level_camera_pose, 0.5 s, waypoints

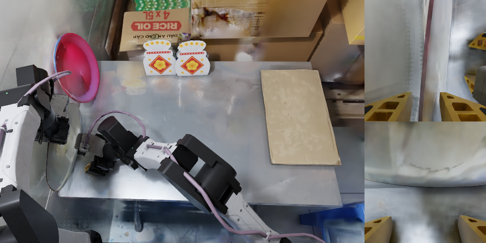R -317 813 299, -84 54 3, 4 1 100, 61. L -372 672 308, -27 96 12, 96 28 -4, 24. Camera 825, -3 89 46, 100 4 0
R421703325416554503504501600061 L407668327473596512596528496024

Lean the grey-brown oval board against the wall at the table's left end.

R415703325416555503504501600061 L404664327459590515591542496025
